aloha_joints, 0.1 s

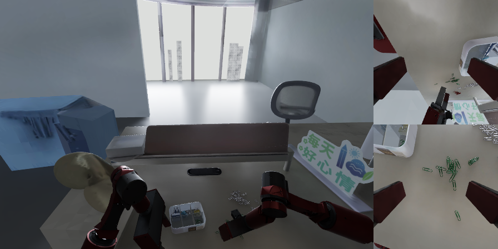R joints 165 -68 -160 -104 59 92 54, 499 -176 83, 40 16 -90, 34 -94 -1, 92. L joints -110 -116 128 -108 -10 125 -141, 448 72 127, 0 -34 -94, 100 1 0, 92. Torso joints 554. Base. Head 0 26. Camera 83 -5 734, 89 0 -45, -1 -100 -1
[-1.920, -2.017, 2.237, -1.888, -0.173, 2.187, -2.458, 1.00, 2.887, -1.182, -2.795, -1.811, 1.031, 1.603, 0.951, 1.00, 0.554, 0.000, 0.000, 0.000, 0.000, 0.459]

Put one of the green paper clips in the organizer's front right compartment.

[-1.920, -2.017, 2.237, -1.888, -0.173, 2.187, -2.459, 0.99, 2.887, -1.182, -2.795, -1.811, 1.031, 1.603, 0.950, 1.00, 0.554, 0.010, 0.001, 0.000, 0.000, 0.459]
